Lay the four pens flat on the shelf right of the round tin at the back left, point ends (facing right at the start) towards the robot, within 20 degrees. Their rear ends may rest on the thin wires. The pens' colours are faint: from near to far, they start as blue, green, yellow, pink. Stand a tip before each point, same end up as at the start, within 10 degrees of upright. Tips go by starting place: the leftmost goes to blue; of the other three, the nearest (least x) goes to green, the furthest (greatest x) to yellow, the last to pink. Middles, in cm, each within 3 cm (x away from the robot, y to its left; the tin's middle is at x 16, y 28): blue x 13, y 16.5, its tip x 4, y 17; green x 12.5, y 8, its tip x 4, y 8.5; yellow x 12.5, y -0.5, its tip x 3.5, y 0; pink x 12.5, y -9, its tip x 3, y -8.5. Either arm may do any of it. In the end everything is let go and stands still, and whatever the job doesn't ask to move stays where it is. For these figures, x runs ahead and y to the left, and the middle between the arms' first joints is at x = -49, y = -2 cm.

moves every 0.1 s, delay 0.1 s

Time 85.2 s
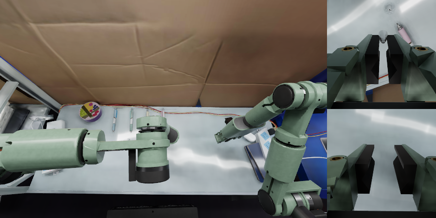C562 R564646286499600500598501518020e579616235 L507643290516596524416500555007e417562255

L495504495501500498494e490541494
L490503499501498497494e488546491
L483503506502495496494e486550487
L473504512502491497494e485552483
L463507515501487497494e486552479
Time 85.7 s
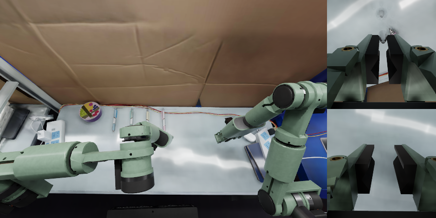C562 R564646286499600500598501518020e579616235 L499644292519594529413502549007e411585249

L452510517500484498493e485552475
L440515517499481499493e485550472
L432520513498479500493e485547470
L426524508497479502493e486542469
L426525502497479503493e487536469
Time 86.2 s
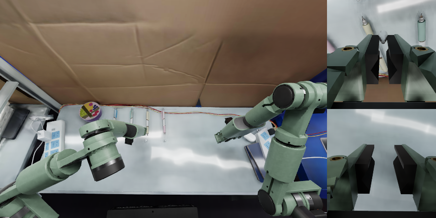C562 R564646286499600500598501518020e579616235 L467651299509594533402503517007e404608236

L430525496496480503493e489531472
L439523492496484503493e491524476
L454518492496488503493e494517481
L473511494497492502493e497509489
L489504497499497501493e498504495
